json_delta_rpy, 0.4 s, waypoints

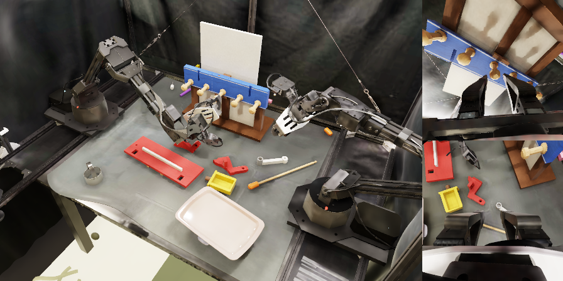R 64 -266 214, 18 55 -82, 96 -28 2, 24. L 176 7 161, 100 0 2, 1 82 -57, 33. Camera -682 -461 855, 64 36 -68, 49 -87 0

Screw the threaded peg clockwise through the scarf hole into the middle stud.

{"right": {"position": {"x": -0.1, "y": 0.0, "z": 0.0}, "rotation": {"roll": 0.1, "pitch": -0.1, "yaw": 0.1}, "grip": 0.41}, "left": {"position": {"x": -46.9, "y": -4.0, "z": 17.4}, "rotation": {"roll": -23.7, "pitch": 3.2, "yaw": -2.9}, "grip": 0.55}}
